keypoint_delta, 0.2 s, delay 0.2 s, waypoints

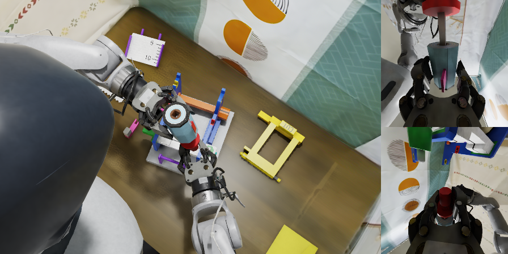R 3 910 285, -22 17 96, -95 19 -25, 26. L -21 779 285, 77 2 -63, 63 -10 77, 59. Camera 1105, 0 94 33, 100 0 0

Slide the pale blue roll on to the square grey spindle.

R500502500475505493525495507 L501502499473508467523500529
